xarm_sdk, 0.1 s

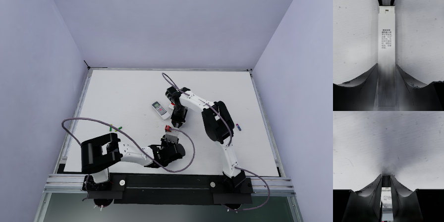R 308 -47 17, -6 2 -100, -29 -96 0, 13. L 193 -16 32, 77 -24 -60, -27 -96 4, 27. Camera -148 0 962, 51 1 -86, 2 -100 0
right.set_servo_cartesian([307.7, -47.5, 17.0, 179.8, 3.8, -16.9])
right.set_gripper_position(114)
left.set_servo_cartesian([192.9, -16.4, 31.5, 176.5, -53.4, -12.8])
left.set_gripper_position(240)

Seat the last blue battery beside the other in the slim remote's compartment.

right.set_servo_cartesian([306.1, -47.3, 17.0, 179.9, 4.3, -16.9])
right.set_gripper_position(109)
left.set_servo_cartesian([209.4, -19.1, 30.8, 179.9, -51.8, -16.5])
left.set_gripper_position(0)
